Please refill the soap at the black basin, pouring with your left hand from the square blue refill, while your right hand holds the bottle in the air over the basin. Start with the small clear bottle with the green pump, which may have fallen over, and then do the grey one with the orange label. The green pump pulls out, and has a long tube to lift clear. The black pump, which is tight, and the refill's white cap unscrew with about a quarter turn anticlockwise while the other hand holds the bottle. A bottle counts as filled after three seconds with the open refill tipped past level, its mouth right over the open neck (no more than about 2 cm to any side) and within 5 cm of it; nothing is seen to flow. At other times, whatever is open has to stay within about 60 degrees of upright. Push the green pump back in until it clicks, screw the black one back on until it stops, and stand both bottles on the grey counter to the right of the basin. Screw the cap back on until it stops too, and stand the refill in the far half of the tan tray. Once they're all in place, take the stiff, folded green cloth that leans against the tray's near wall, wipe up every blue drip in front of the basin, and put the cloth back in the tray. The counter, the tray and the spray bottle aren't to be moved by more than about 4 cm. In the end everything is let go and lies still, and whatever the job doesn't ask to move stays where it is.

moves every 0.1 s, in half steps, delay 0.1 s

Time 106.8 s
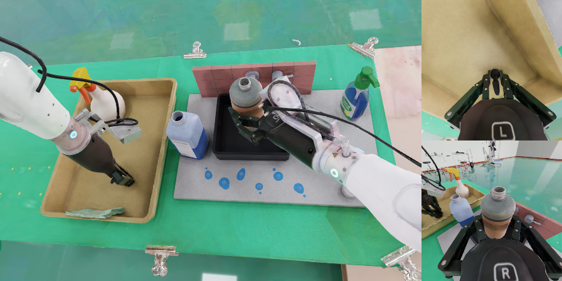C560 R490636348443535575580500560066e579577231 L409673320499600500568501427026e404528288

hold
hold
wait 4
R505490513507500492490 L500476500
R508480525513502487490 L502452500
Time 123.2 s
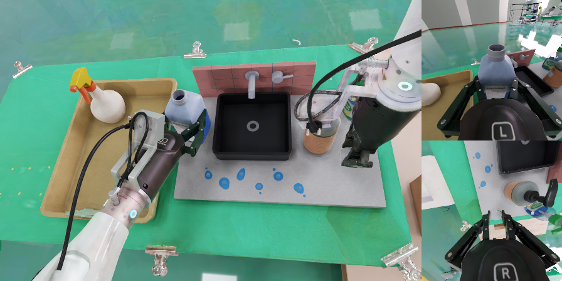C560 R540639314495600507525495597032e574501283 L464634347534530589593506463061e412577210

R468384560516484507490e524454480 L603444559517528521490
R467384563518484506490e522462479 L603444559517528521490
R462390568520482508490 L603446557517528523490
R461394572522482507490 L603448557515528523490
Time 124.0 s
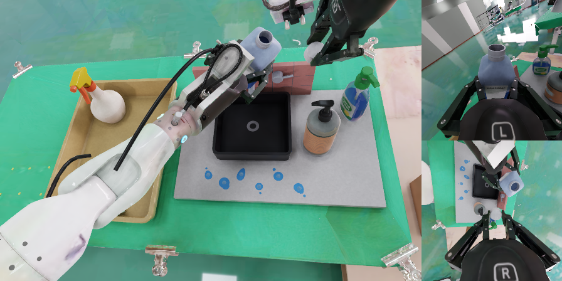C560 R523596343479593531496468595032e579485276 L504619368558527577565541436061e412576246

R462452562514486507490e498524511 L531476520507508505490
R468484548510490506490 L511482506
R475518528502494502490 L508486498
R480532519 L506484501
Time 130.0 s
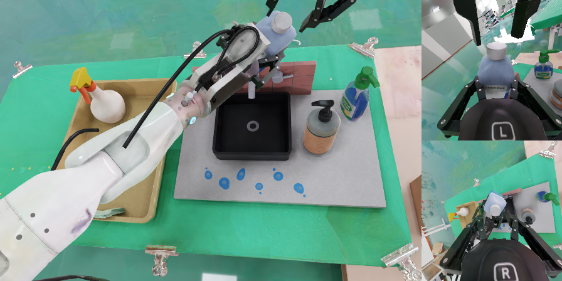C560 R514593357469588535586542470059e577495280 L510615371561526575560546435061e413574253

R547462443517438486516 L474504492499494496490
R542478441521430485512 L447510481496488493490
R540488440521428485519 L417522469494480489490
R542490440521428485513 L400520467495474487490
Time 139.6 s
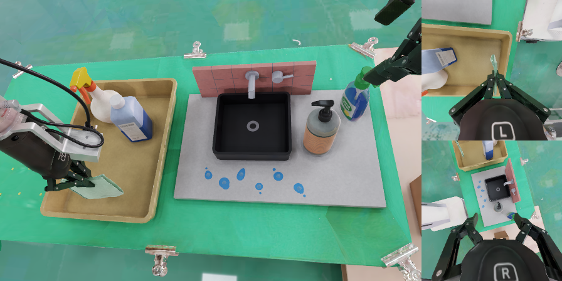C560 R537584323459590516536500593096e600492263 L408638306502600493503493400005e384517273

L632492504485444487496
L636496496482442485496
L634496495482442485496
L635498497485442487496
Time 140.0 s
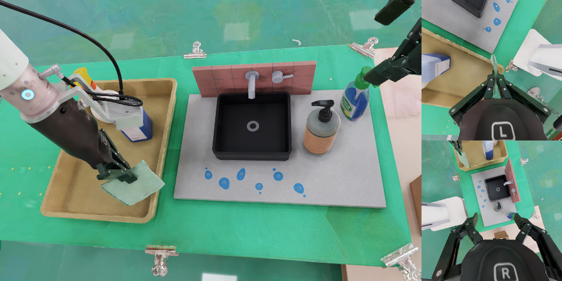C560 R537584323459590516536500593096e600492263 L434636306517598486543480412005e392520281

L637498498485440487496e525510519
L638500496484444485496e524512515
L635504499487446487496
L634512495487452488496
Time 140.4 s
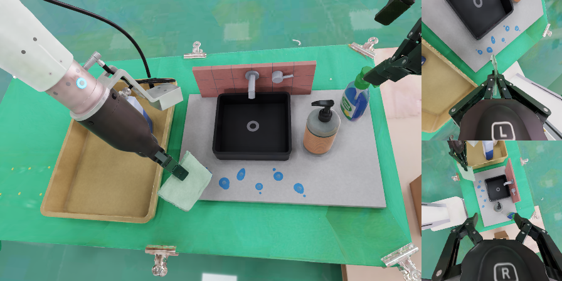C560 R537584323459590516536500593096e600492263 L462635306532594486574466442005e397523285

L632520493490460490496
L632530493490464492496
L631534491492468492496
L627536490492472492496
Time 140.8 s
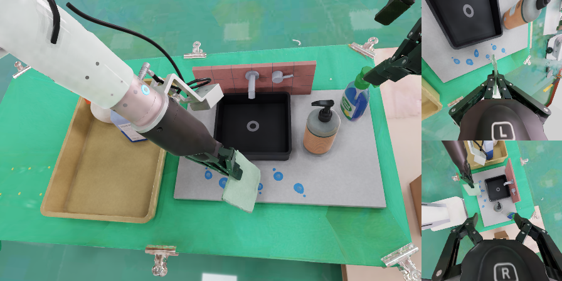C560 R537584323459590516536500593096e600492263 L489640305543590490585456472005e404529288

L625538491492474493496
L605538493495480495496
L585538494499486494496e551546501
L546542496500492498496e534542495
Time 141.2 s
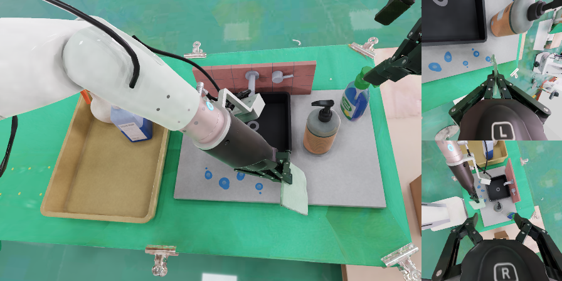C560 R537584323459590516536500593096e600492263 L512647303549587494587451491005e416537291

L522542497
L507532503
L506524499
L504512499
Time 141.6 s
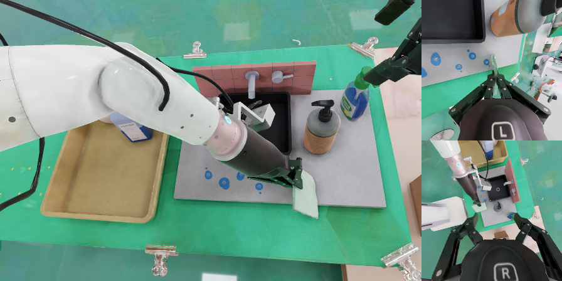C560 R537584323459590516536500593096e600492263 L516655303549587495587451492005e420543290

L502504500
L500504498
L499504496
L497504497
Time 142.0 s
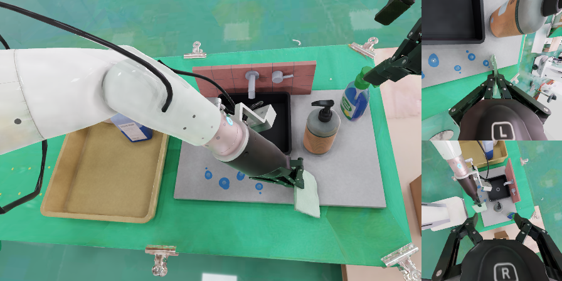C560 R537584323459590516536500593096e600492263 L517655303549587496586450493005e421544289

L497504497
L497502497
L498502498
L498502498
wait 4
L485504499
L473506500
L454506504
L439504509
L432504517
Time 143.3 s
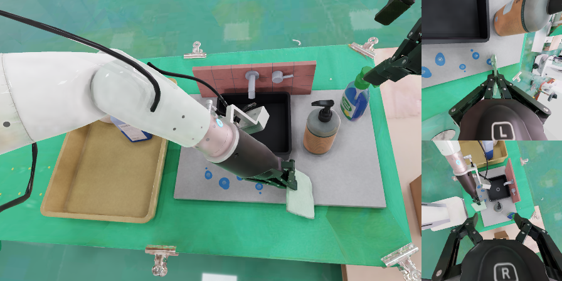C560 R537584323459590516536500593096e600492263 L512656303550587495586450491005e417544288

L433504521
L431504521
L428504518
L427502514499496504496
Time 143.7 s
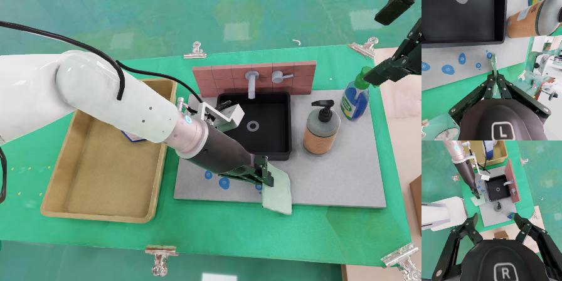C560 R537584323459590516536500593096e600492263 L500656306550587495586450491005e409542285

L425502513499496506496
L423502515
L423502515
L423504513501496504495
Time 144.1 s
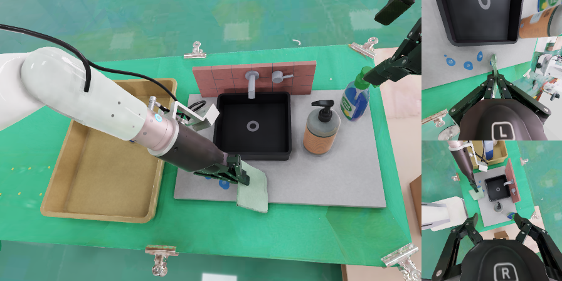C560 R537584323459590516536500593096e600492263 L487656307548588495587452492005e403540282

L425502513
L425502513501498506495
L425502513501498506495
L423502513
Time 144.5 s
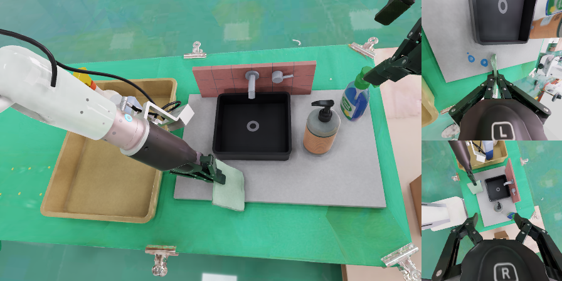C560 R537584323459590516536500593096e600492263 L474655308546588495588453492005e397539279

L421502513
L425502513501496504495
L427502512501496506496
L427502512501498506495
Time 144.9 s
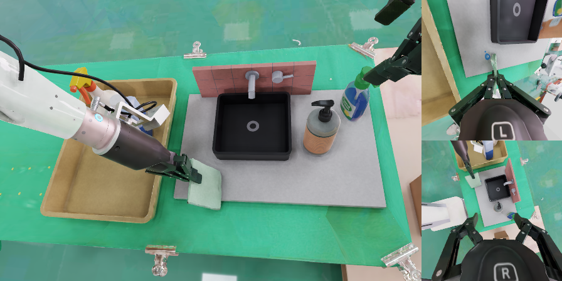C560 R537584323459590516536500593096e600492263 L460655310545589495589455492005e393537276

L427502512
L449502511
L459484511
L457466510501498504496
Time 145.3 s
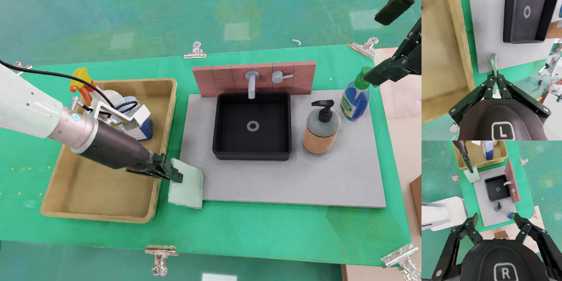C560 R537584323459590516536500593096e600492263 L450655310543590495590456492005e390535274

L461454517
L473454516
L485472514
L497486515
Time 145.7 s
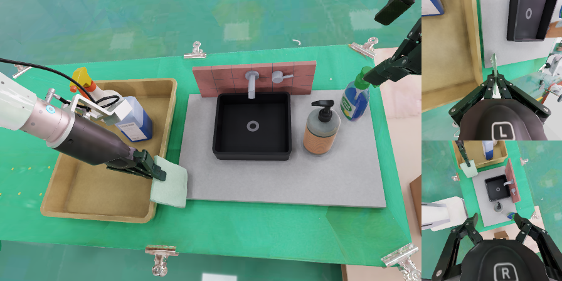C560 R537584323459590516536500593096e600492263 L442648310541591494591458493005e387531273

L503492514
L503492514
L503494514
L503494514
L503496512
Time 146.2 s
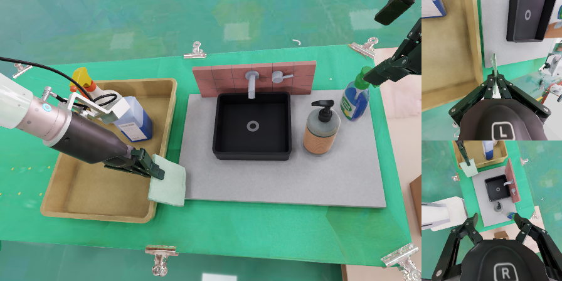C560 R537584323459590516536500593096e600492263 L442647311542591495590458493005e387531273

L502496508
L501498504
hold
hold
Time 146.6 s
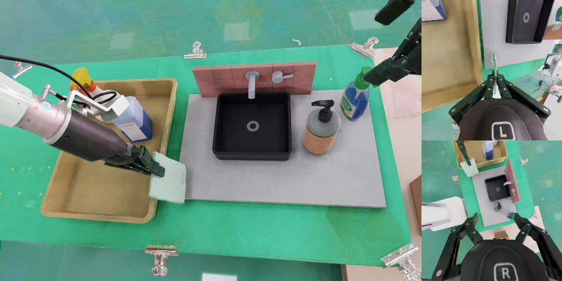C560 R537584323459590516536500593096e600492263 L442647312542591496590458493005e387531273

hold
L530502497
L558502495500500498496
L592504490501502496496
L608506490501502496496
L622506485501504494496
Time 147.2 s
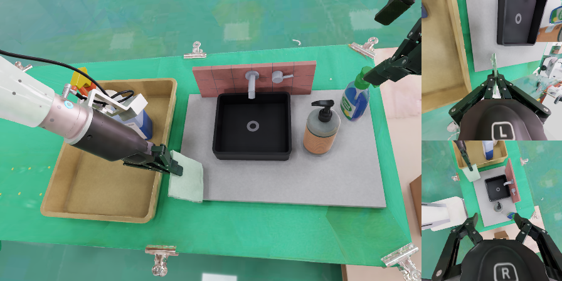C560 R537584323459590516536500593096e600492263 L456647311544590497590456494005e389532274

L624508487501504494496
L622508485499504494496
L617508484
L594512489502502498496
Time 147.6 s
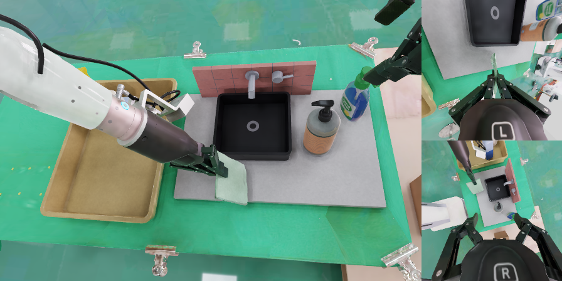C560 R537584323459590516536500593096e600492263 L481648309547588496588452494005e397536280

L574516494503504495496
L538528494
L519534492
L503532495
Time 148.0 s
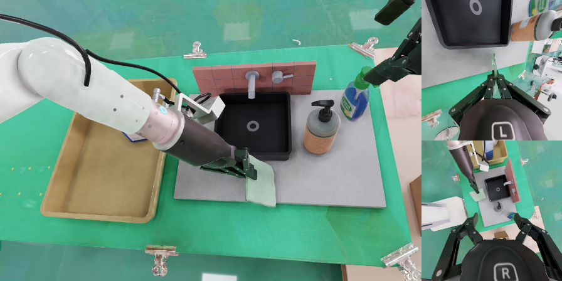C560 R537584323459590516536500593096e600492263 L493652308550587496586450493005e404539284

L501526496
L502514498
L505504497
L503502497
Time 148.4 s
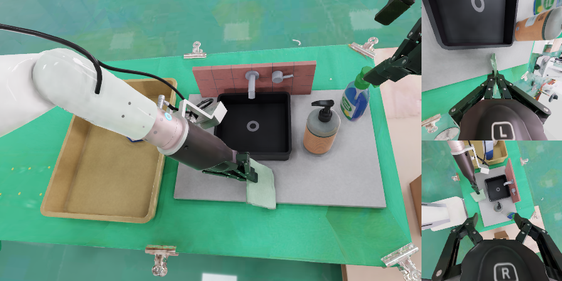C560 R537584323459590516536500593096e600492263 L493656308549587496587451493005e405542283

L502502498
L501502496
L501502496
L501502496
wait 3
L485504499
L472506502
L447504503499498504496
L431504505499498506496
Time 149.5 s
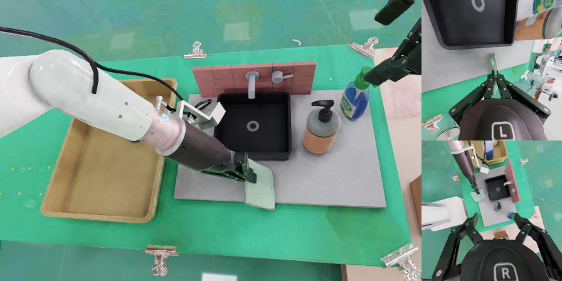C560 R537584323459590516536500593096e600492263 L491656308550587496586450492005e404542282

L426502506
L426502508499498504496
L428502508
L428502508499498504496
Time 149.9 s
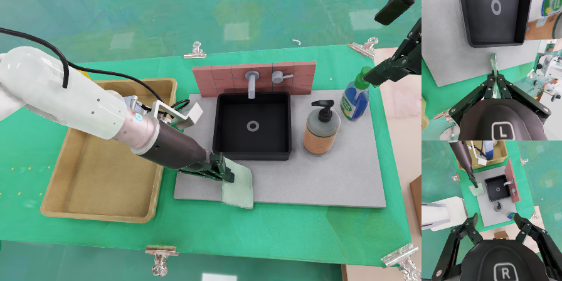C560 R537584323459590516536500593096e600492263 L479656309548588496587452492005e399540280

L428502506499498506496
L428502506499498506496
L426502508
L424502509501498504495
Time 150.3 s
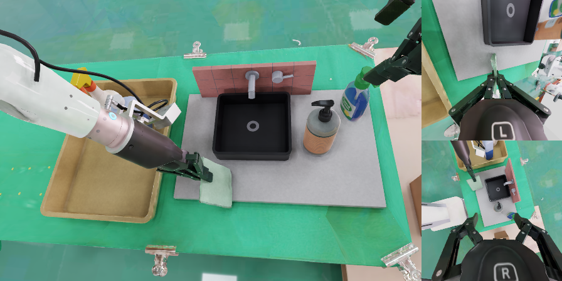C560 R537584323459590516536500593096e600492263 L466655310546589495588454492005e395538277

L426502506501498506495
L428502506
L426504506
L428504506499498504495
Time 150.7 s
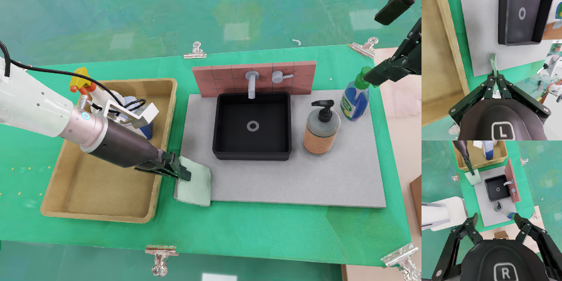C560 R537584323459590516536500593096e600492263 L454655312544590496589456491005e391537275

L451504503
L462488502
L460472503501498504495
L464456506
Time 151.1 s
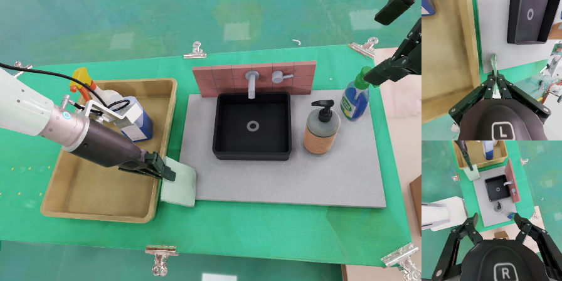C560 R537584323459590516536500593096e600492263 L445654312543590496590457492005e390535274

L475450506500500502496
L485470505
L493490506
L496498501
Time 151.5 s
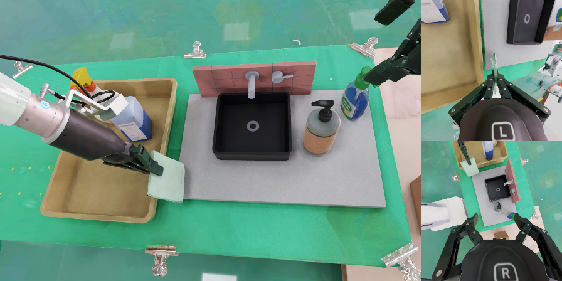C560 R537584323459590516536500593096e600492263 L441647313542591496590458493005e387531273

L498498502
hold
L497498503
L498498502
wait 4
L487480497505514503496
L474458495507530505496
L457442493510548508496
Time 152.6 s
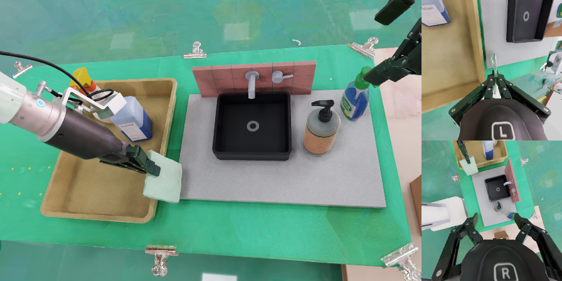C560 R537584323459590516536500593096e600492263 L439644312540591495590460485005e387529273

L448438487513558512496
L444456486515566513496
L437474485515570513496
L435490484513572513496
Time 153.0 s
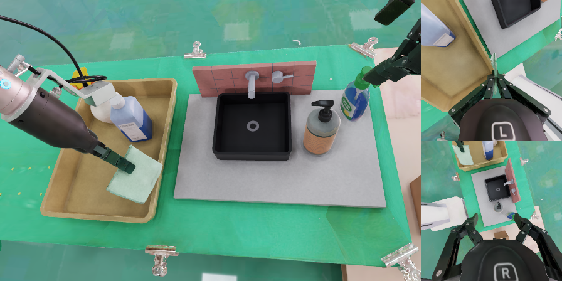C560 R537584323459590516536500593096e600492263 L428634310529595489577470443005e387522275

L439496485513572513496
L439504485515572513496
L435506486515572513496
L431516485515570513496e476482473
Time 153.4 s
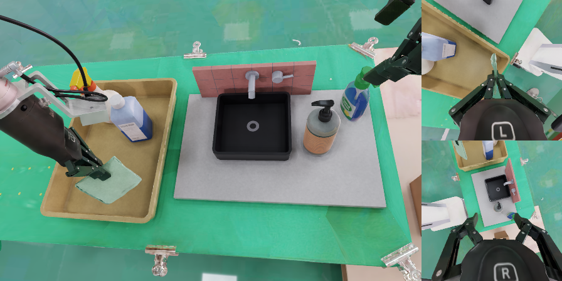C560 R537584323459590516536500593096e600492263 L415634307513598488537484409005e386519275

L433522484517570513496e469484464
L444546480512552510496
L456566477510536508496
L471574472505518505496
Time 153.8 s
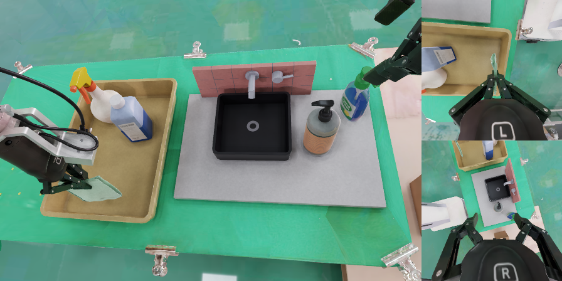C560 R537584323459590516536500593096e600492263 L403641304502600496495496400005e381518269

L482570475
L493554487
L497542495
L502522502502500500516
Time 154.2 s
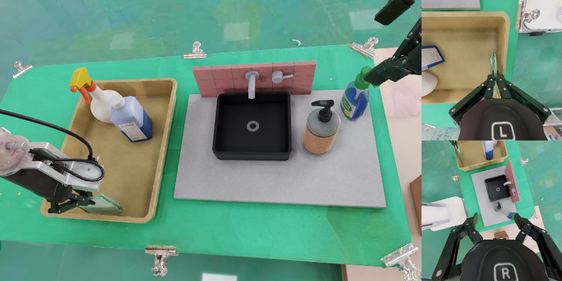C560 R537584323459590516536500593096e600492263 L399653300500600497491497400005e379522266

L502508498500500500516
L502502498500500500513
hold
hold
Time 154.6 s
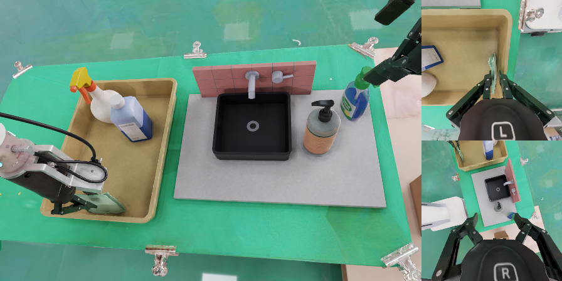C560 R537584323459590516536500593096e600492263 L399655301500600498491498400019e380523266

hold
hold
L499500486498500498500
L498500474496500499500
L497500466495500497500
